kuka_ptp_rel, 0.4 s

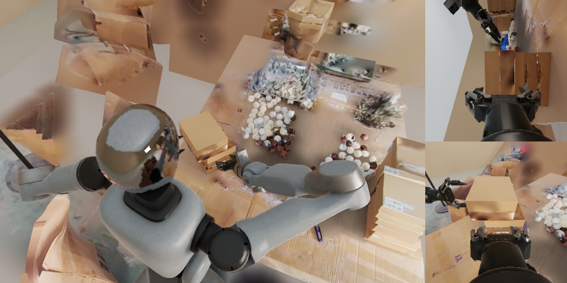R joints -141 -58 71 115 95 4 13, 447 55 184, 39 69 -61, 87 -50 0, 71. L joints 110 -37 -31 -107 53 -9 -30, 426 260 182, 87 -50 0, 0 0 -100, 101. Camera -228 -316 1273, 53 33 -78, 53 -85 0

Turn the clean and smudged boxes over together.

R: PTP_REL {A1 0.08, A2 0.24, A3 -0.15, A4 0.10, A5 -0.17, A6 0.03, A7 -0.12}
R: GRIP(70.0)
L: PTP_REL {A1 -0.16, A2 -0.26, A3 0.39, A4 -0.40, A5 0.29, A6 0.44, A7 0.27}
L: GRIP(101.8)
